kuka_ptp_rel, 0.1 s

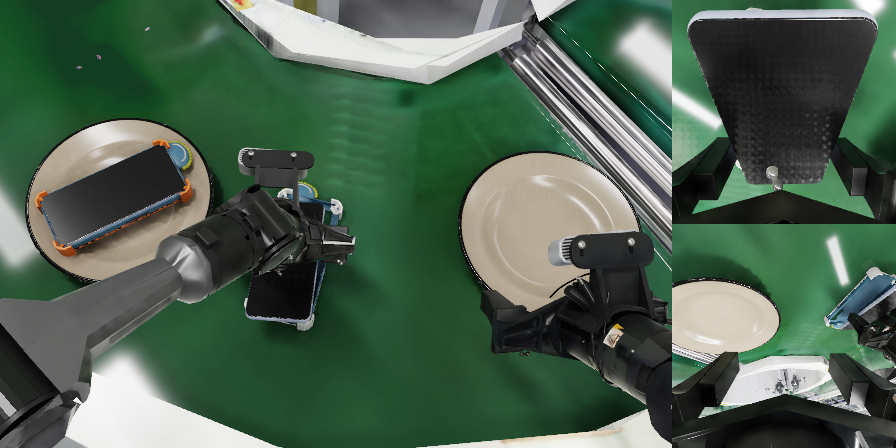R joints 16 65 -47 16 43 -6, 266 -174 198, 51 33 -79, -31 93 18, 83. L joints -37 106 -68 11 42 -47, 341 89 61, 35 -5 -94, -5 100 -8, 75. Camera 11 8 871, 41 3 -91, 14 -99 3

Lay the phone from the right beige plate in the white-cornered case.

R: PTP_REL {A1 -0.16, A2 -0.49, A3 0.60, A4 -0.16, A5 -0.53, A6 -0.95}
R: GRIP(83.8)
L: PTP_REL {A1 -0.27, A2 0.45, A3 0.26, A4 1.43, A5 -0.43, A6 -0.91}
L: GRIP(62.7)
